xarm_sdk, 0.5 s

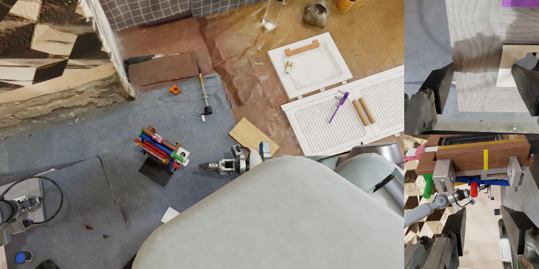R 268 -84 149, 52 85 3, -1 4 -100, 39. L 481 486 98, 24 -5 -97, 25 97 1, 60. Camera 98 18 1202, 25 -15 -96, -52 -85 0
right.set_servo_cartesian([267.8, -84.3, 149.1, -88.5, 1.4, -31.4])
right.set_gripper_position(330)
left.set_servo_cartesian([481.2, 486.0, 97.5, 179.7, 14.0, 165.6])
left.set_gripper_position(502)

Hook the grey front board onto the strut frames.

right.set_servo_cartesian([267.6, -84.4, 149.2, -88.5, 1.5, -31.3])
right.set_gripper_position(331)
left.set_servo_cartesian([470.5, 449.5, 102.1, 184.3, 11.7, 172.6])
left.set_gripper_position(405)
